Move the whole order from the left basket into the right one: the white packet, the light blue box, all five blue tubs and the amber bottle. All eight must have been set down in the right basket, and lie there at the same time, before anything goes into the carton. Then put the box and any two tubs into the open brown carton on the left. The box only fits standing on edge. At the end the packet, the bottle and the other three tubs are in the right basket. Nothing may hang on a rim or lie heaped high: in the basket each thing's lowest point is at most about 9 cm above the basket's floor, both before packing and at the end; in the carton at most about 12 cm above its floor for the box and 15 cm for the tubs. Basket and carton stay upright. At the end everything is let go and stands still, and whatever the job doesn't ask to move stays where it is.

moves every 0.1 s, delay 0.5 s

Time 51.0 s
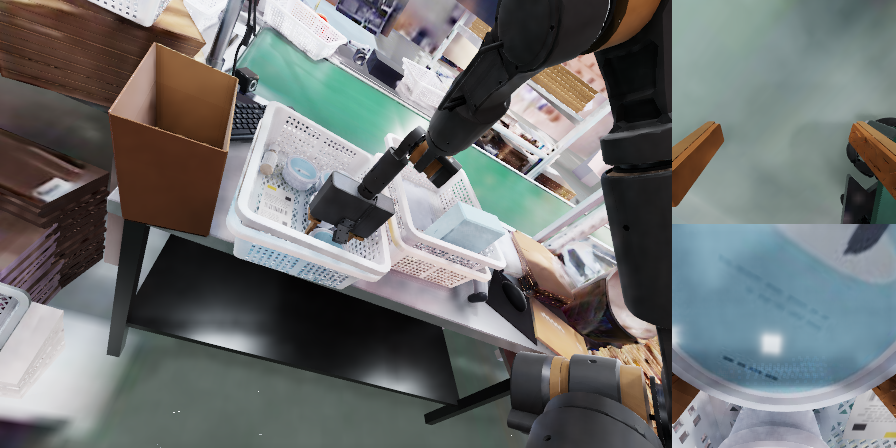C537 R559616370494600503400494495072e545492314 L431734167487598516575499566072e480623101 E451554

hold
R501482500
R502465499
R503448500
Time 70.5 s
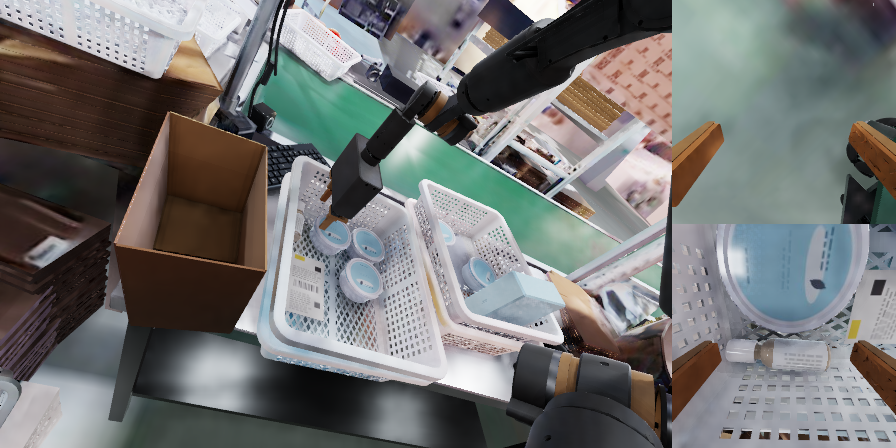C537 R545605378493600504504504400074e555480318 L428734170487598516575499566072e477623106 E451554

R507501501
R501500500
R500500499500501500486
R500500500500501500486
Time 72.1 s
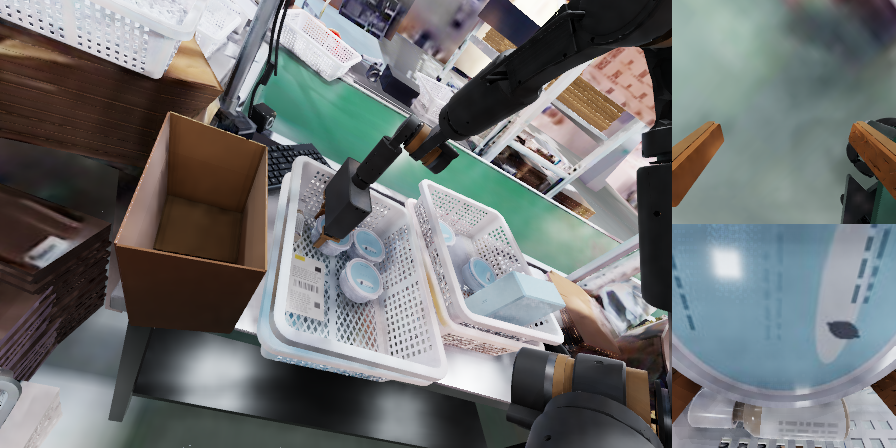C537 R549616378493600503504503400073e556483325 L428734170487598516575499566072e477623106 E451554

R509438501
R532459509
R552480518501500499490
R560492520
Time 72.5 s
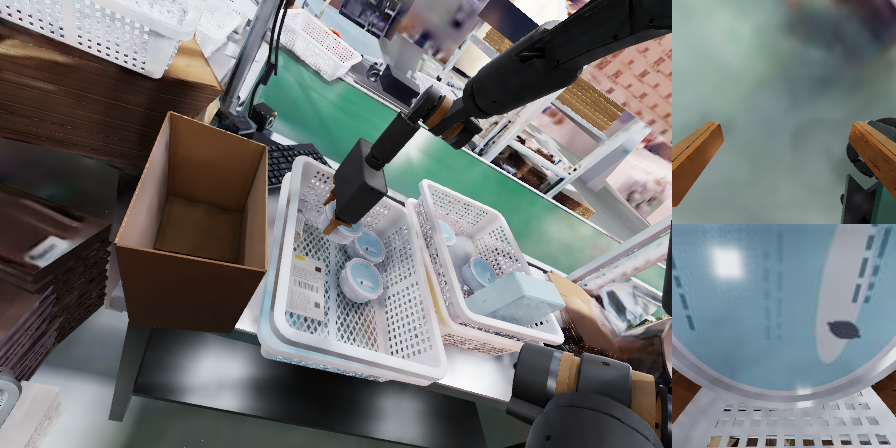C537 R548600375494600502503502400073e557477316 L428734170487598516575499566072e477623106 E451554

R561498520501500499490
R563500520
R561500520500500499490
R561501521
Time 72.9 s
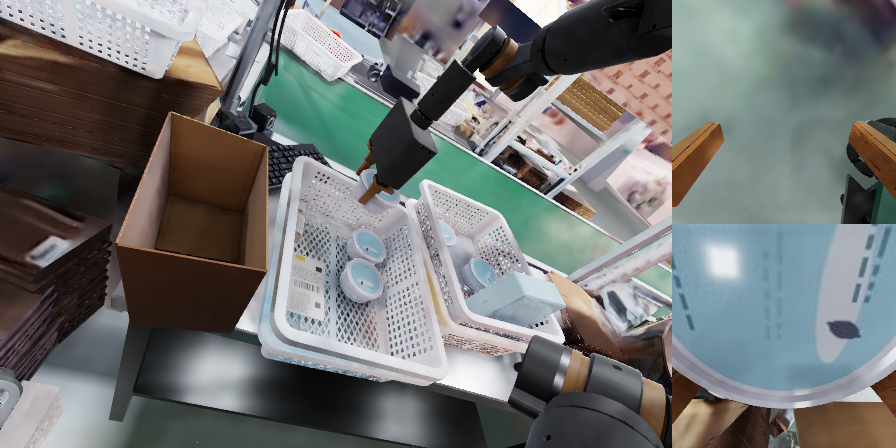C537 R557578378494600503505503400072e564470307 L427734170487598516575499566072e477623106 E451554

R561501521501500499490
R562501520
R562500520500500499490
R562500520
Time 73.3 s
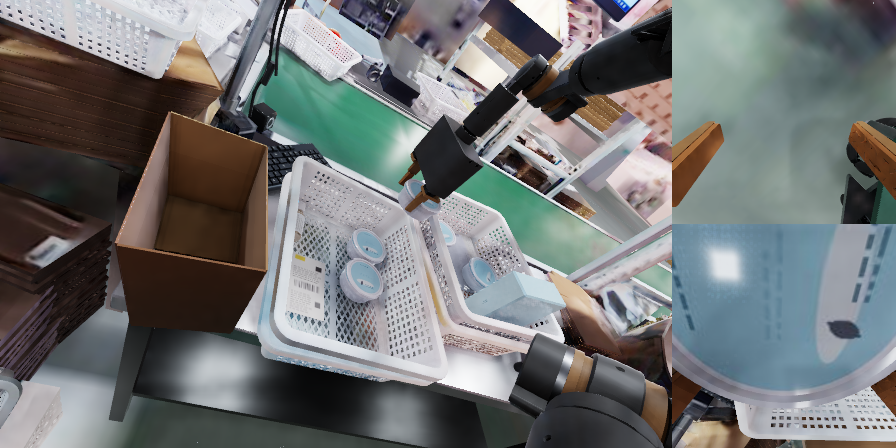C537 R583577386496600504505504400072e578469315 L427734170487598516575499566072e477623106 E451554

R561501520501500499490
R562503520
R562503520501499499490
R557518519
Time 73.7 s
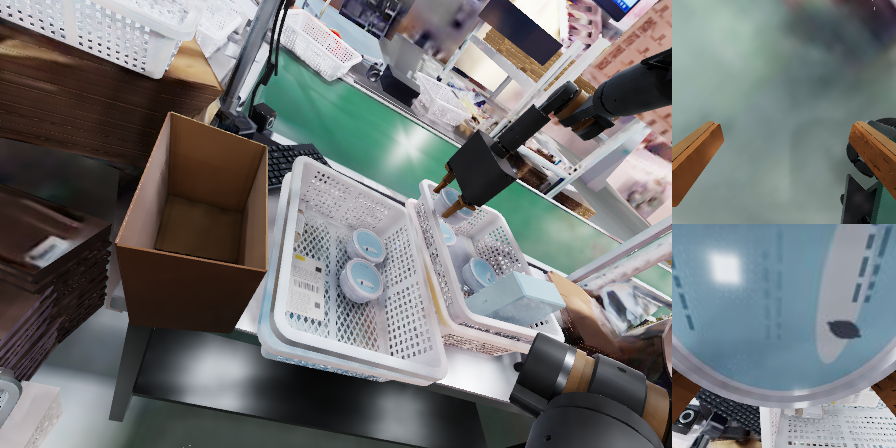C537 R610577396498600505506505400072e594471325 L427734170487598516575499566072e477623106 E451554

R550531518
R529545511
R509556505e507524521
R501543501e500517516
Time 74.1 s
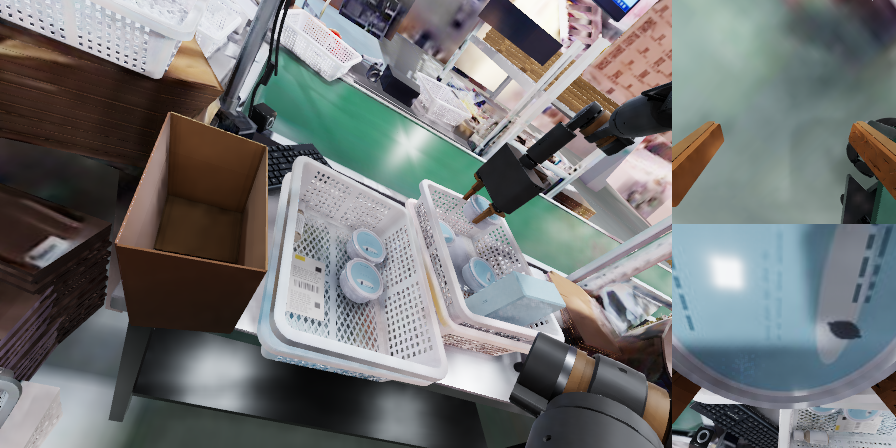C537 R637578406500600506507506400072e609478334 L427734170487598516575499566072e477623106 E451554

R501528499
R500521501
R499518501
R500509500500500499514
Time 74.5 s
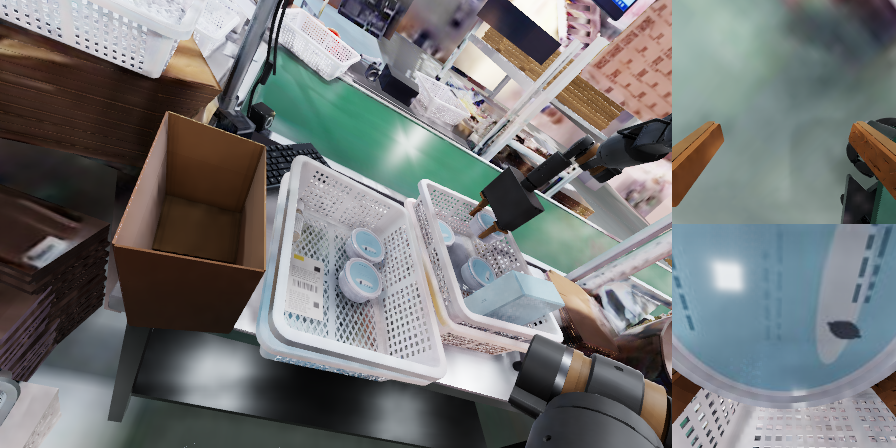C537 R655591407500600507507507400072e622488338 L428733166487598516575499566072e477622101 E451554

hold
hold
hold
hold
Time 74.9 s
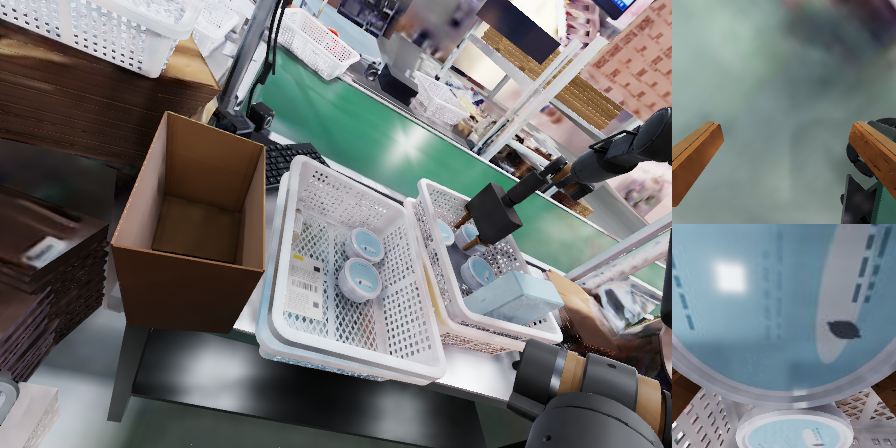C537 R655604408500600506507506400072e623493343 L428733166487598516575499566072e477622101 E451554

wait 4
R495489499
R491478498
R490459495
R490443492
R474455481501496501500
R458472469500492501500
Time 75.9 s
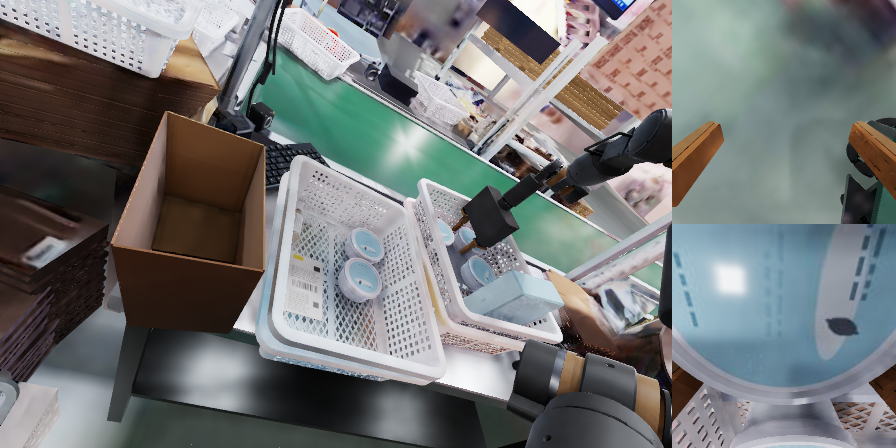C537 R655605408501600506507506400074e622493343 L428733166487598516575499566072e477622101 E451554

R450485463500491501500
R447493462500491501500
R446495461499491501500
R447496461500491501500
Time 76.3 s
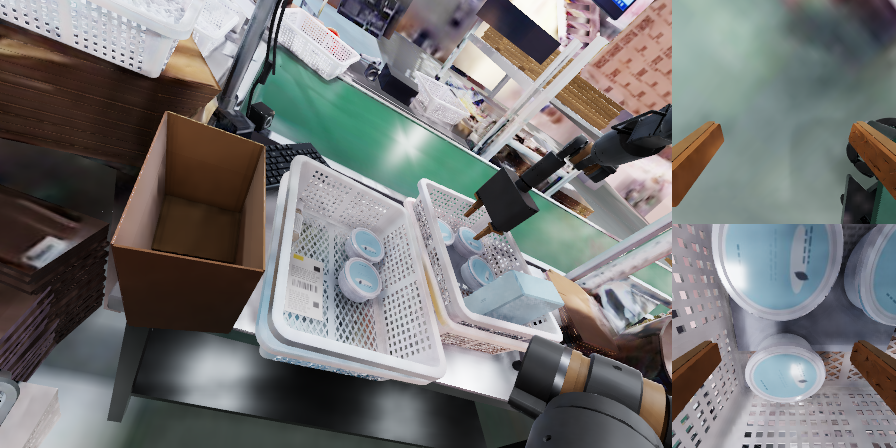C537 R649588404501600506508506401074e616484336 L428733166487598516575499566072e477622101 E451554

R447496461500491501500
R447496461500491501500
R448496461500491501500
R448496461499492501500e471491464
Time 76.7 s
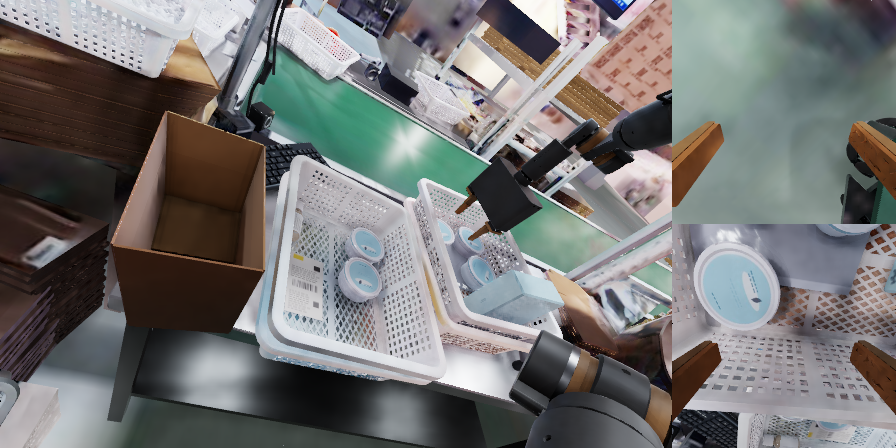C537 R628582387499600505521505402074e606471321 L428733166487598516575499566072e477622101 E451554

R448497462500492501500e471493463
R448497461500491501500
R449506462499491501500
R451515465500491500500
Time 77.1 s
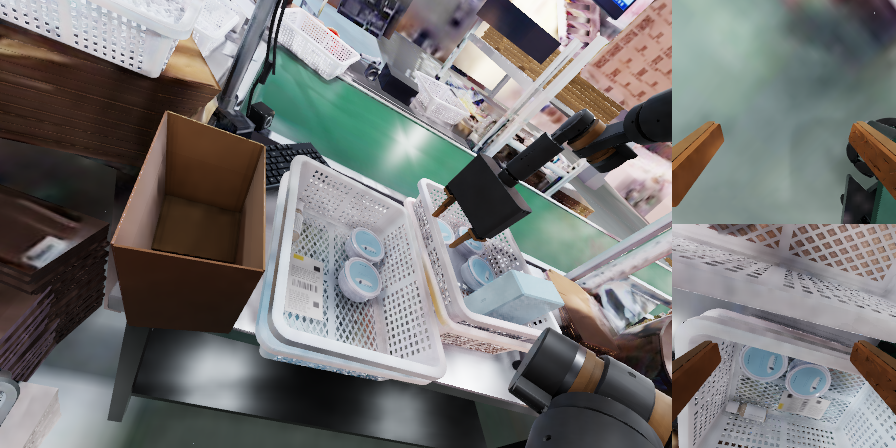C537 R605580370496600504534505406074e595463305 L428733166487598516575499566072e477622101 E451554

R472523480500495500500
R491530494
R498519498
R500505498
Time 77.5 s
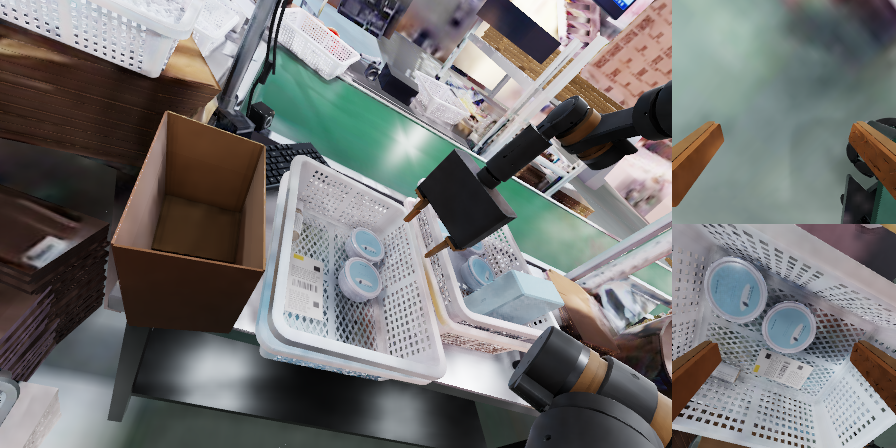C537 R583580353494600503546506411074e585460291 L428733166487598516575499566072e477622101 E451554

hold
hold
R495514499
R490528498
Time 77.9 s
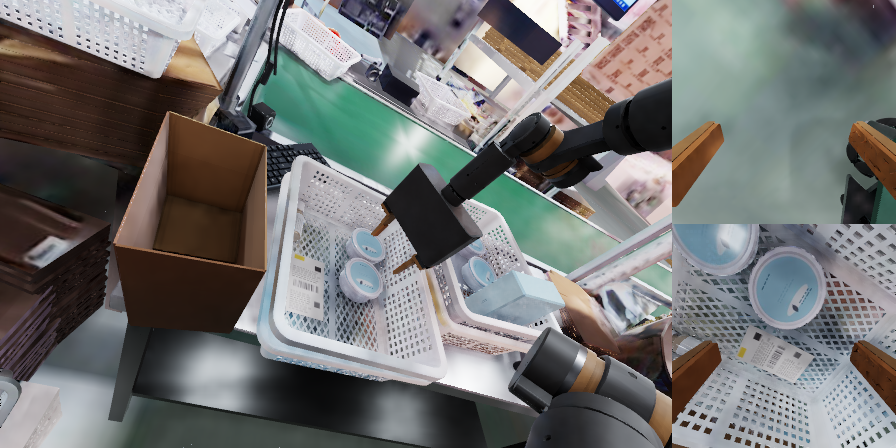C537 R572589347494600504551506414074e580461290 L427733166487598516575499566072e477622101 E451554

R488536495499501500500
R487540494
R492537496
R496532497
R501524500
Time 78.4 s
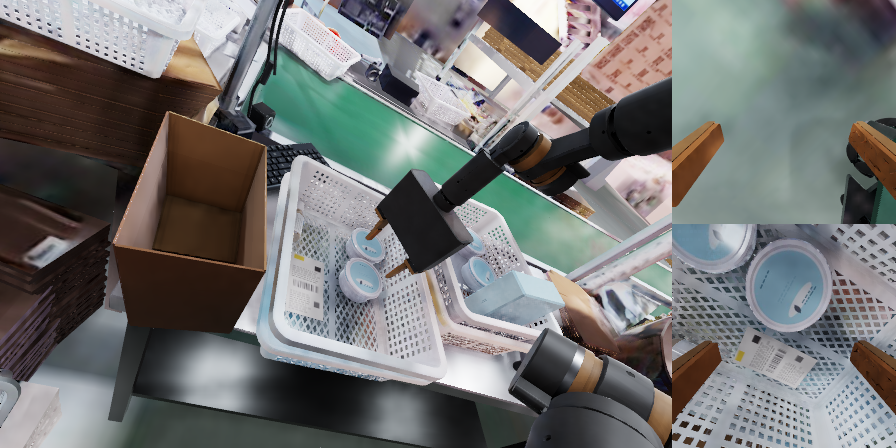C537 R571594347494600504551507414074e580462295 L427733166487598516575499566072e477622101 E451554

R504519501
R507512504
R510506505
R507502503
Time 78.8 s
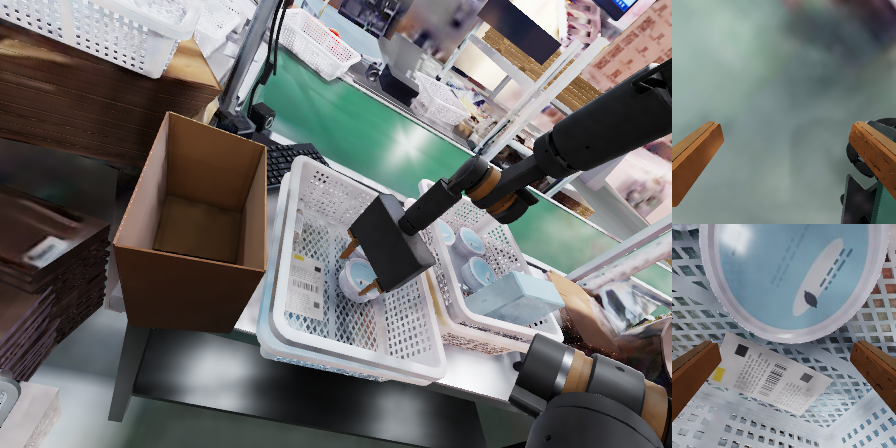C537 R567609346494600504550506414074e580467311 L427733166487598516575499566072e477622101 E451554

hold
R500500500500501500486
R500500500500501500486
R500500500500500500489
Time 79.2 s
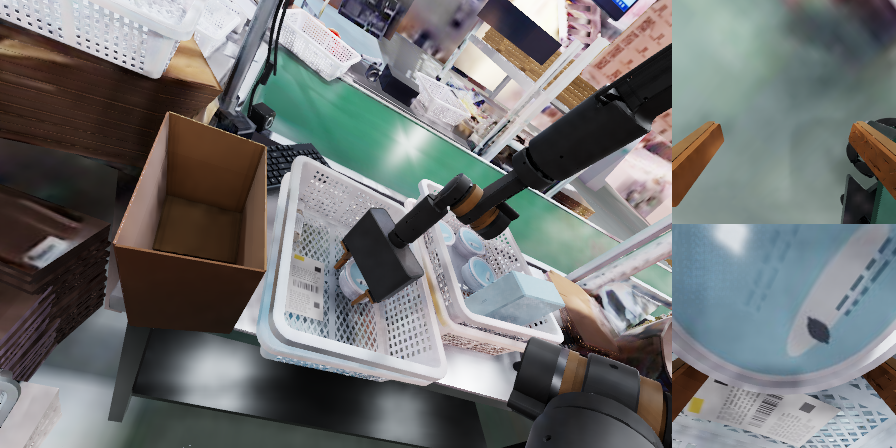C537 R568616346494600502550505414074e583471321 L428733166487598516575499566072e477622101 E451554

R500500500500500500489
R500500500500500500489
hold
hold
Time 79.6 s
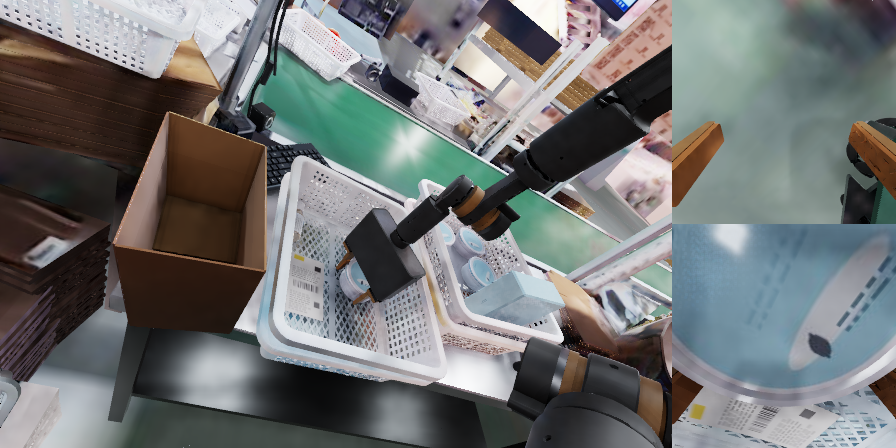C537 R569617347494600502550505414071e585471322 L428733166487598516575499566072e477622101 E451554

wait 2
R501484500
R502467499
R504451501
R504441501
R506438503
R508438502
R525449510502503500490
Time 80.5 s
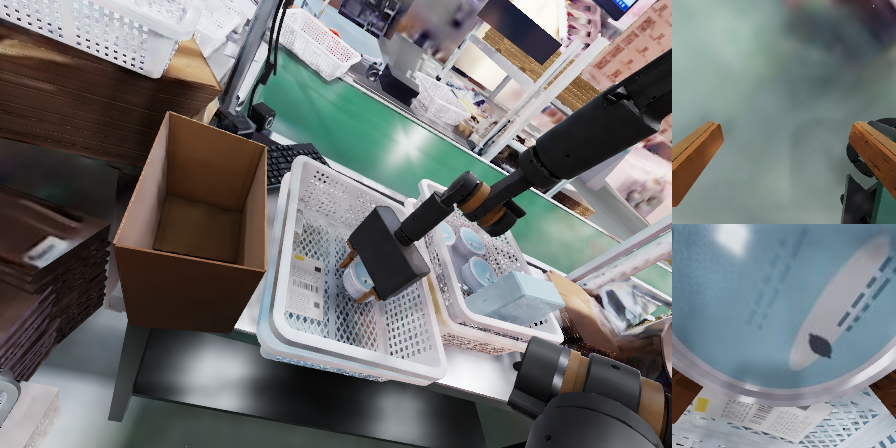C537 R570613346494600501550504413071e583469316 L428733166487598516575499566072e477622101 E451554

R540460517502506499490
R549478520501508499490
R556493523502509499490
R558497522501510500490
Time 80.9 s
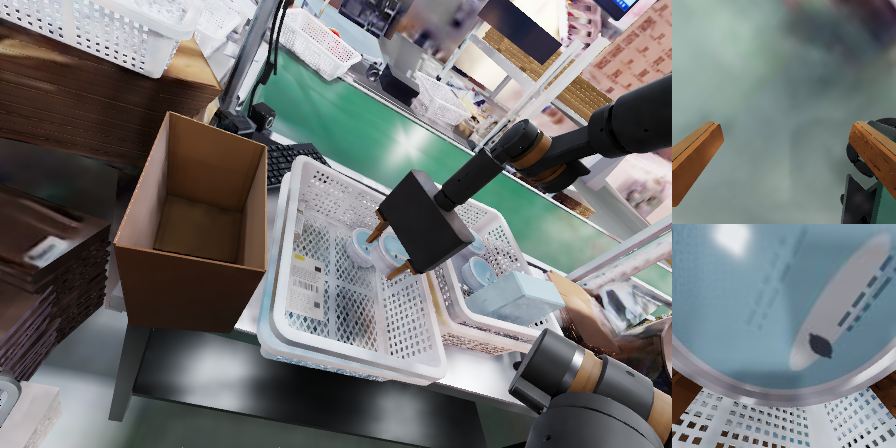C537 R572588345494600501550504413071e580461292 L428733166487598516575499566072e477622101 E451554

R558497522500510500490
R557498522500509499490
R557498522500509499490
R557498522500509499490
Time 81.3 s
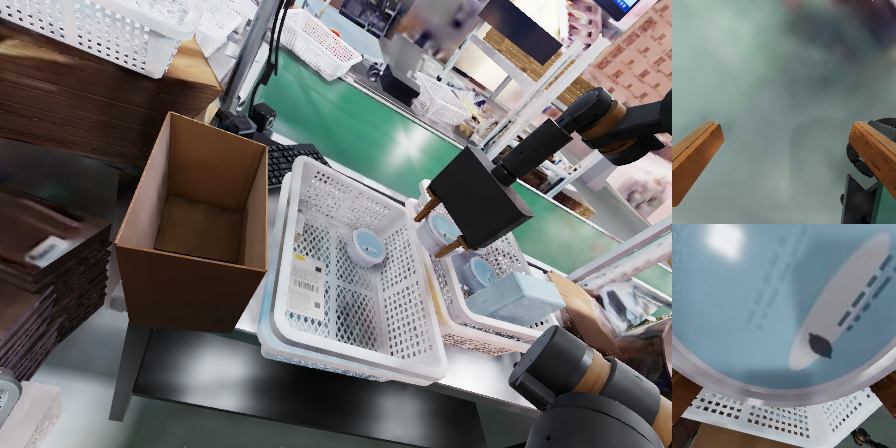C537 R590574353496600503542505409071e586460285 L427733166487598516575499566072e477622101 E451554

R559498522501509499490
R559499522501509499490
R557500522500509499490e524513529
R553513521500508499490
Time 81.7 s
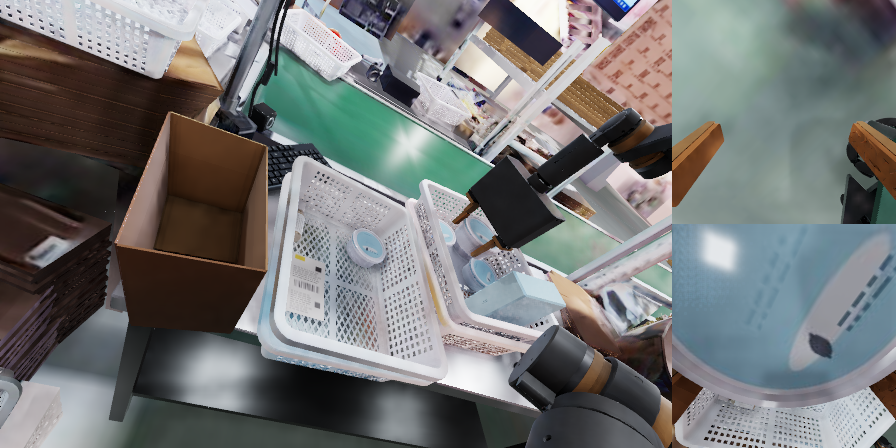C537 R615573363497600505529506404071e597461296 L427733166487598516575499566072e477622101 E451554

R549525520500507499490
R528540512500504500490
R509551505
R500540501
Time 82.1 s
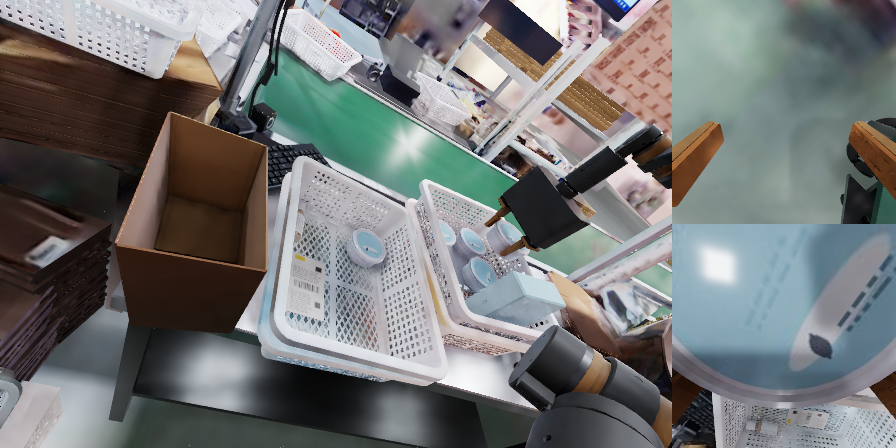C537 R640572373499600507516507401071e609464307 L427733166487598516575499566072e477622101 E451554

R500525500
R500518501
R499517500
R499510500500500500514
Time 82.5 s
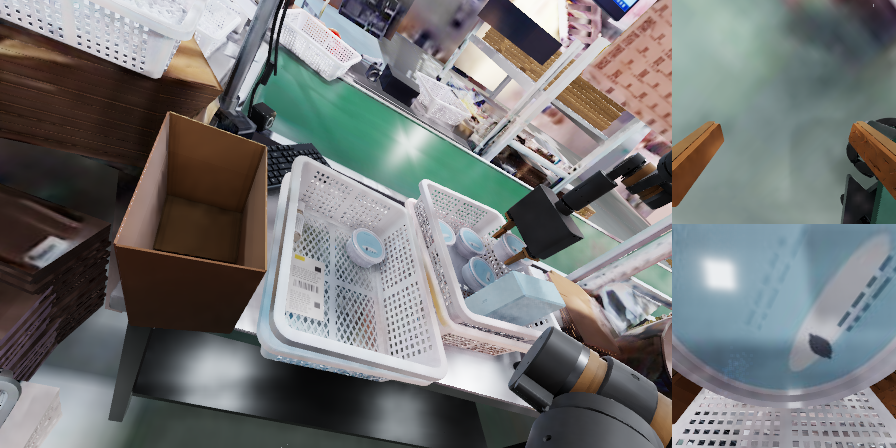C537 R657584380502600507507507401071e619472319 L427733166487598516575499566072e477622101 E451554

R499502500
hold
hold
hold
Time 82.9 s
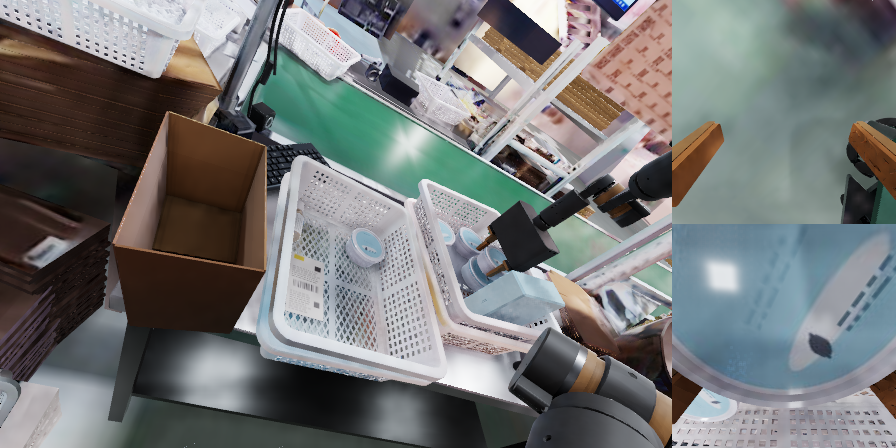C537 R657596381501600507507507400071e623476324 L427733166487598516575499566072e477622101 E451554

hold
hold
hold
hold
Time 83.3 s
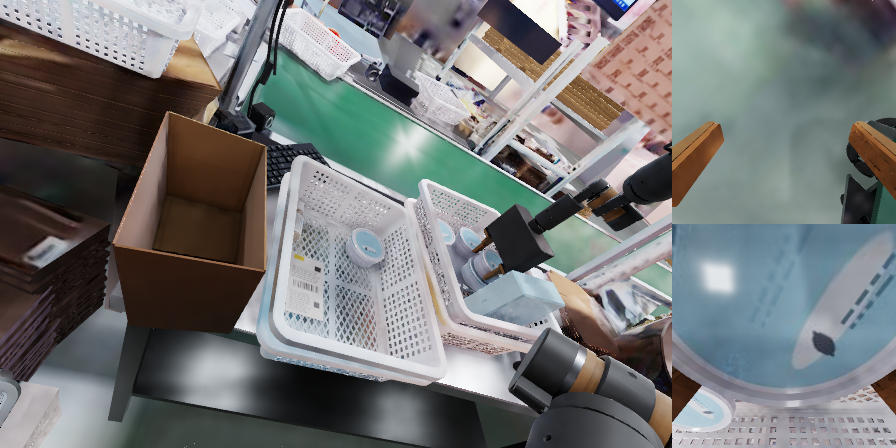C537 R657598381501600507507506400074e623476324 L427733166487598516575499566072e477622101 E451554

hold
R496489499
R492478498
R483464497
R474453496500499501500
R456469496500496501500
R442488496500494501500
R435496494500493502500
R435498496500494502500
R436499495500494502500
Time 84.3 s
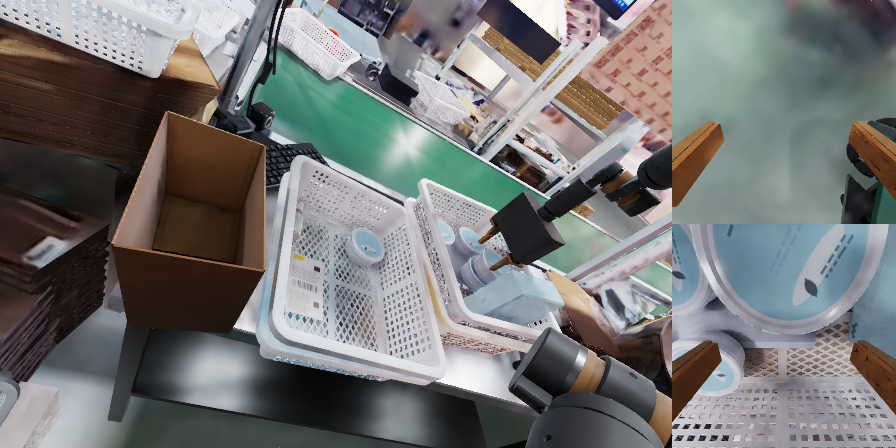C537 R650586379500600506507506400074e616472320 L427733166487598516575499566072e477622101 E451554

R435499495500494501500
R435499495499494501500e463499491
R435500495500493502500
R436505495500494502500
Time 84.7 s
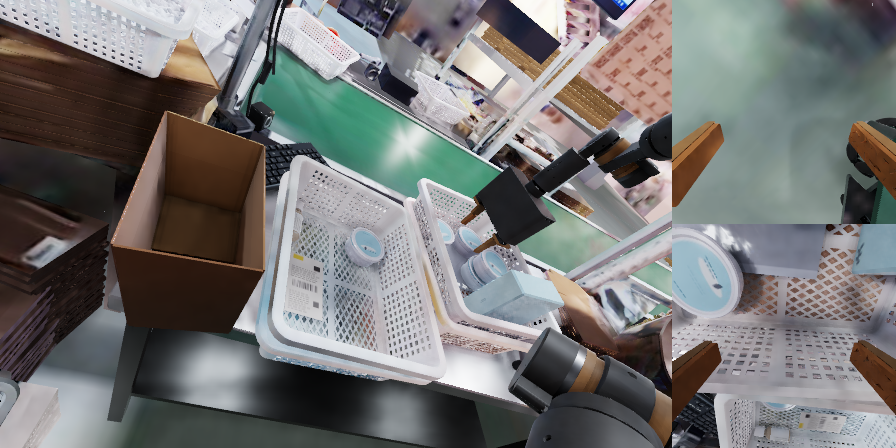C537 R626580377497600506515506401074e603466312 L428733166487598516575499566072e477622101 E451554

R437510495500494502500
R463521497500496501500
R487529499
R496517499
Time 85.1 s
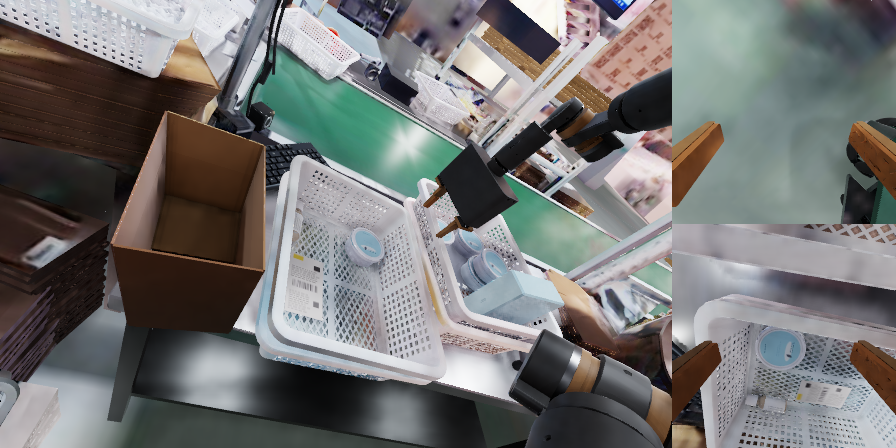C537 R597580375494600505524507403074e589465308 L428733166487598516575499566072e477622101 E451554

R499503499
hold
hold
R496514497500497499500
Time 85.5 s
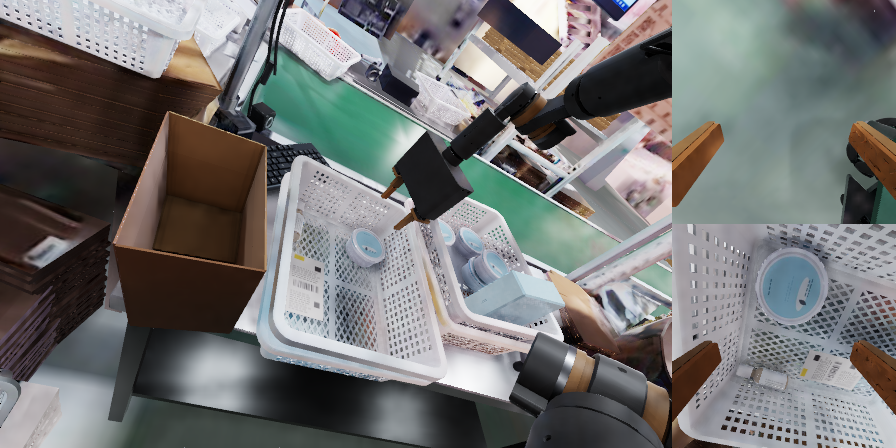C537 R576586374491599505530508405074e579466308 L428733166487598516575499566072e477622101 E451554

R491528494500493499500
R489536491499491499500
R488540490499490498500
R493536494499494499500
R497531498
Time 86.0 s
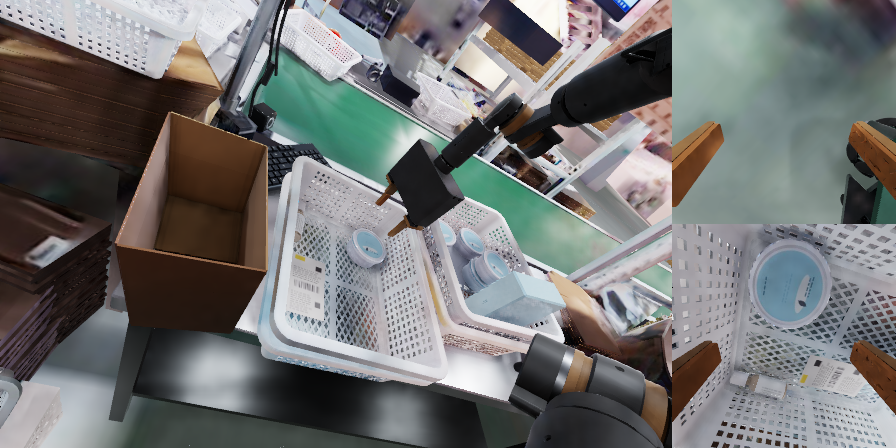C537 R575591378492600505531507405074e578469316 L427734171487598516575499566072e477623106 E451554

R501525500
R504519502
R508511504
R511506505
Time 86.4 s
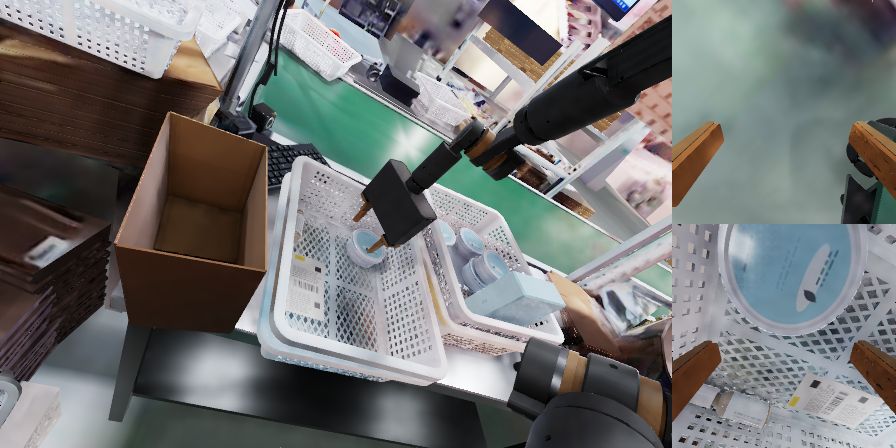C537 R571605371494600504543506410074e577472320 L428733166487598516575499566072e477622101 E451554

R506502503
hold
R500500500500500500486
R500500500500500500486
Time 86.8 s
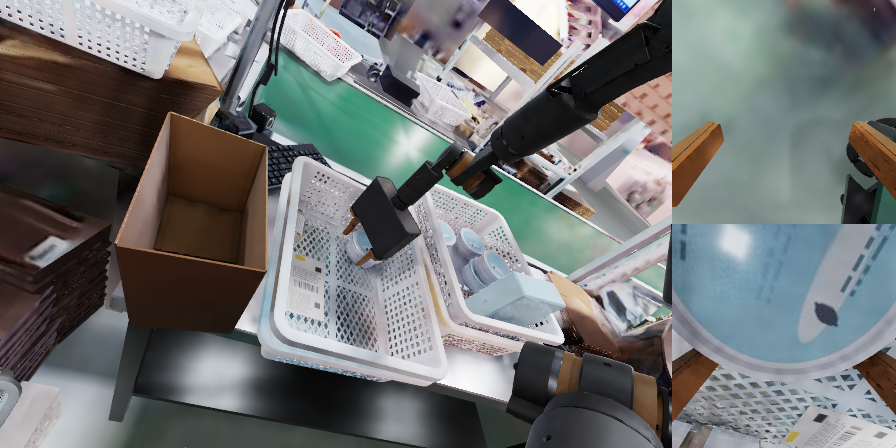C537 R572615371493600503543505410074e579477328 L428733166487598516575499566072e477622101 E451554

R500499500500500500489
R500500500500500500489
R500500500500500500489
hold
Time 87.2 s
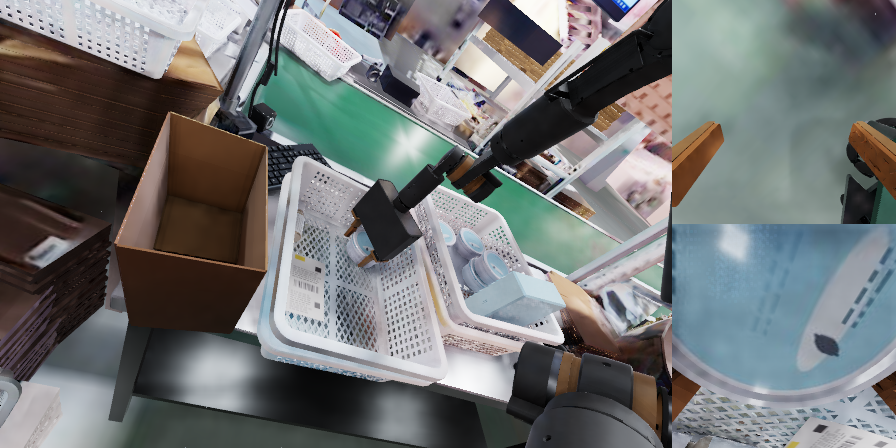C537 R574616372493600502543505410072e581478330 L428733166487598516575499566072e477622101 E451554

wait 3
R498483500
R497466499
R495449500
R493439500
R497436503
R503436505
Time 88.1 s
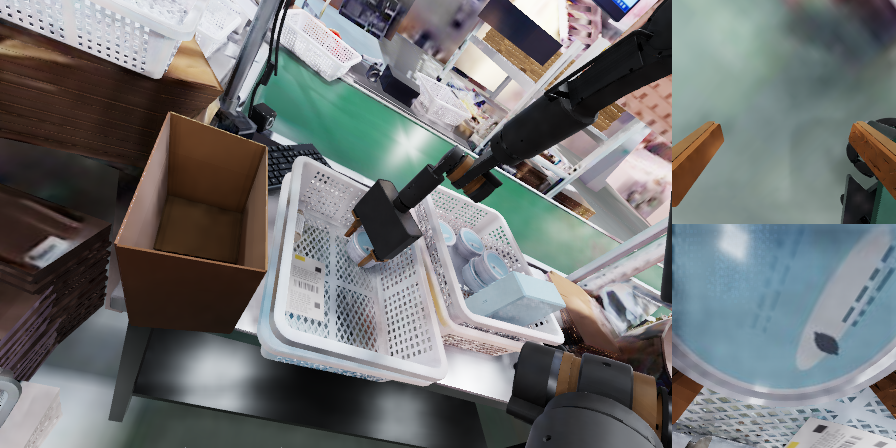C537 R574615371493600502543505410071e581477328 L428733166487598516575499566072e477622101 E451554

R527455514502504499490
R547474521502507499490
R557488524501508499490
R559498524500508499490
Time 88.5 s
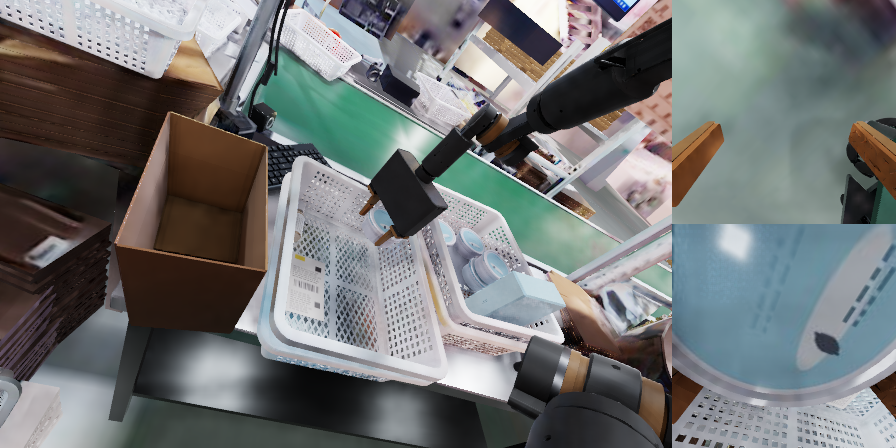C537 R572594371493600501543504410071e577469314 L428733166487598516575499566072e477622101 E451554

R560501523500508499490
R561500524501508499490
R560500524501508499490
R559501524500508499490
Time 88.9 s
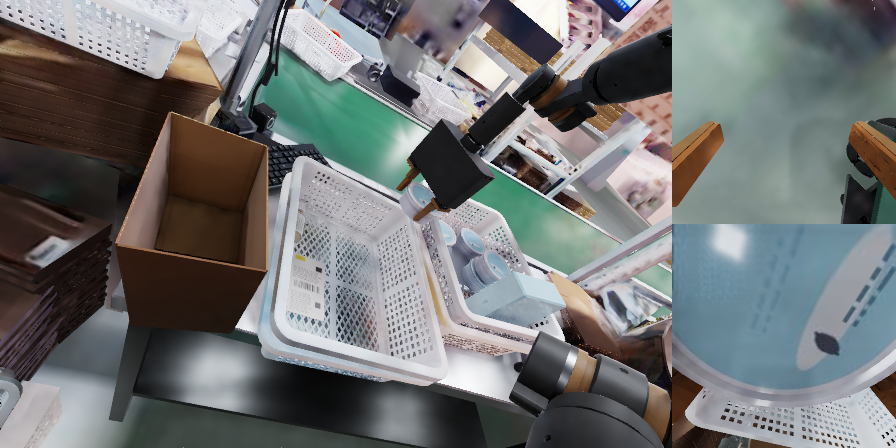C537 R585578382495600504538505408071e582467313 L427734170487598516575499566072e477623106 E451554

R560501524500508499490
R561502524501508499490
R560504523501509499490
R559505523500509499490
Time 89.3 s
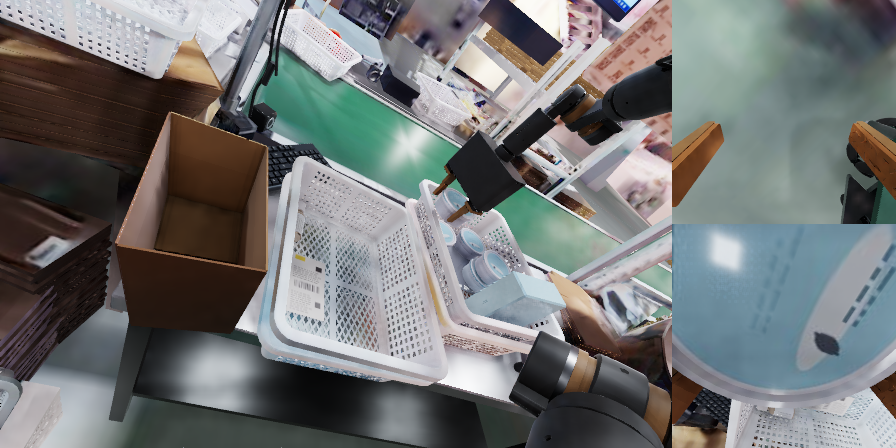C537 R610577393497600506527506404071e594470322 L427734170487598516575499566072e477623106 E451554

R545523519500506499490
R530539514
R514535506
R504526501
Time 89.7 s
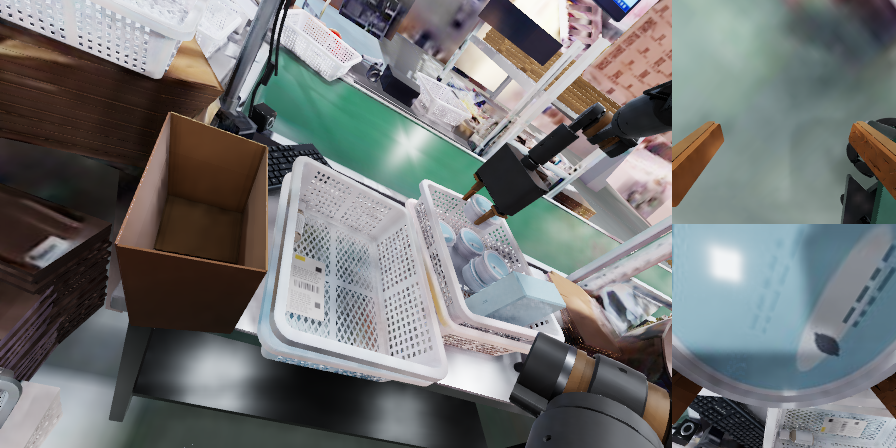C537 R637576399499600507515507401071e608476328 L427733166487598516575499566072e477622101 E451554

R500520501
R499517500
R499509500500500500514
R499502500
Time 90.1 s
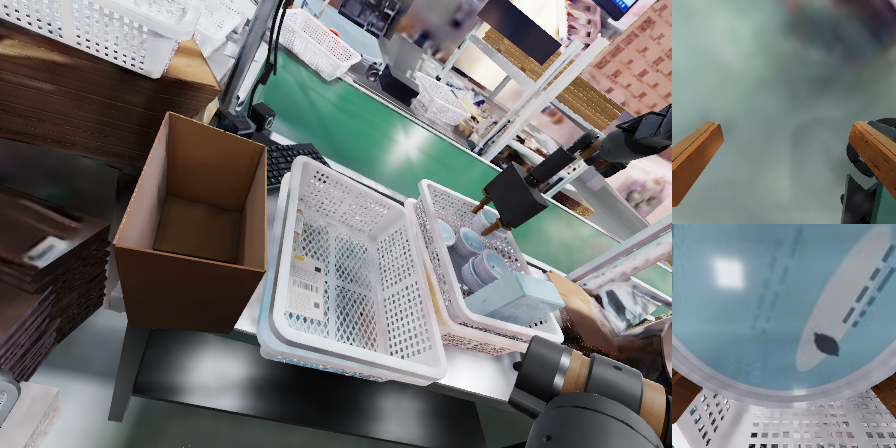C537 R654587406501600506507506400071e618486338 L428733166487598516575499566072e477622101 E451554

hold
hold
hold
hold
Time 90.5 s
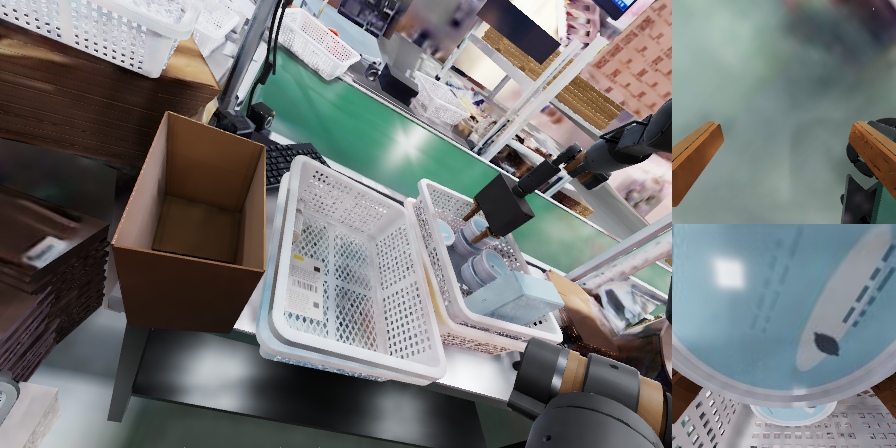C537 R655595407501600506507506400072e620489341 L428733166487598516575499566072e477622101 E451554

hold
hold
hold
hold
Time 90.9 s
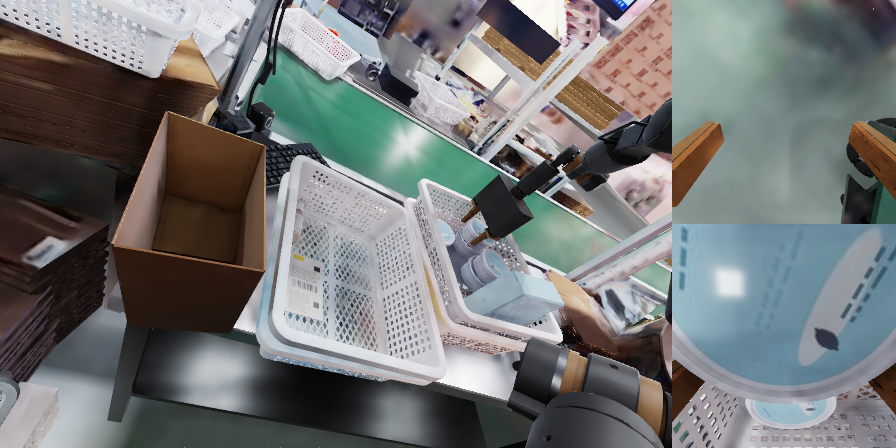C537 R654595407501600506507506400074e619489341 L428733166487598516575499566072e477622101 E451554

R496489499
R492479498
R484465495
R480454491501498501500
R467468489504486504494
R455485486507476506494
R445494482507475507493
R440497480507475507495
R438498479507475507493
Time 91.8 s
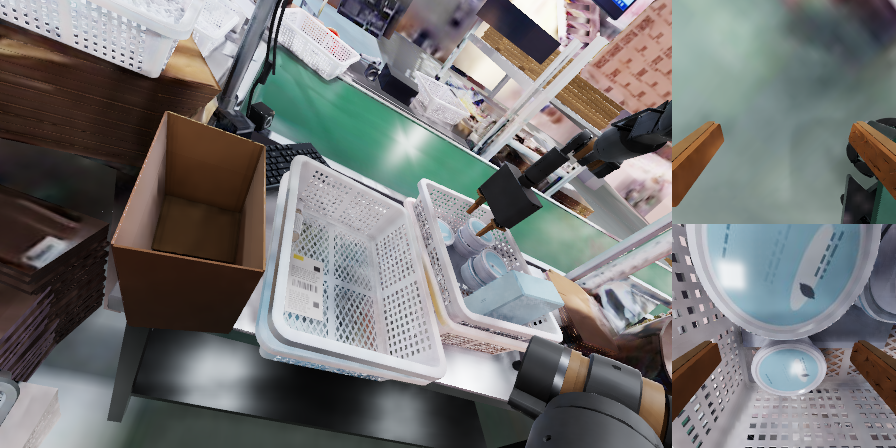C537 R649584405500600506508506401074e616484336 L428733166487598516575499566072e477622101 E451554

R440498480506476507495
R438498479506476508493
R439499479507475507495
R439499479507475507493
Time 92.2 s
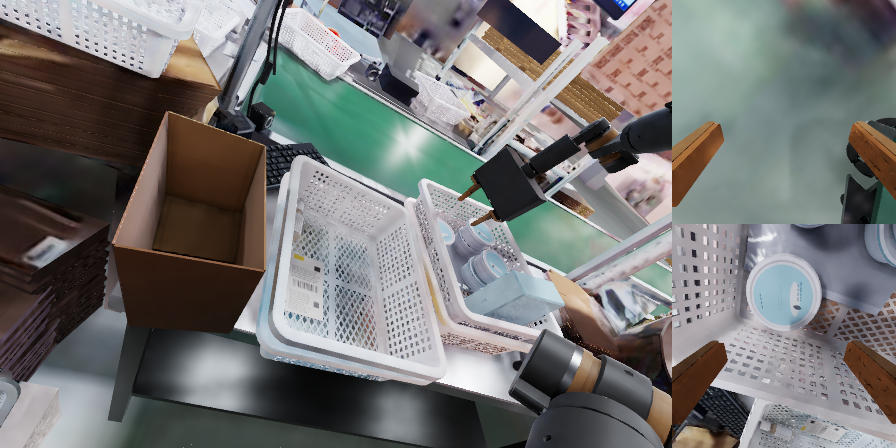C537 R630578398489598513539517410066e616473323 L427733166487598516575499566072e477622101 E451554

R439499479506475507495
R439499478506475507493
R440499478506475507494
R443502480506475507493e506507512
